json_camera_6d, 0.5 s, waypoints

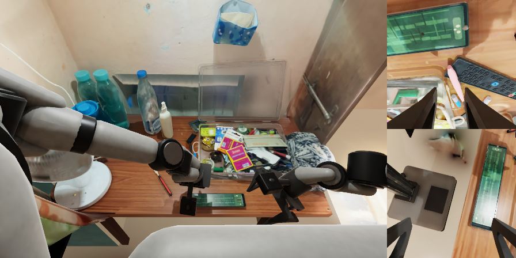R 174 203 509, -62 65 44, -25 -70 67, 89. L 2 163 624, 5 42 91, -99 -11 10, 30. Base. Camera 619, 0 -70 -72
{"right": {"position": [0.174, 0.203, 0.509], "rotation": [-0.744, -0.303, -0.596, -0.254, -0.697, 0.670], "gripper": 0.089}, "left": {"position": [0.002, 0.163, 0.624], "rotation": [-0.137, 0.902, -0.409, -0.990, -0.106, 0.098], "gripper": 0.030}, "base": [0.000, 0.000, 0.000]}

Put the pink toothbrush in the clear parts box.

{"right": {"position": [0.174, 0.203, 0.509], "rotation": [-0.743, -0.304, -0.596, -0.254, -0.697, 0.671], "gripper": 0.089}, "left": {"position": [0.003, 0.191, 0.647], "rotation": [-0.145, 0.899, -0.414, -0.988, -0.111, 0.105], "gripper": 0.031}, "base": [0.000, 0.000, 0.000]}
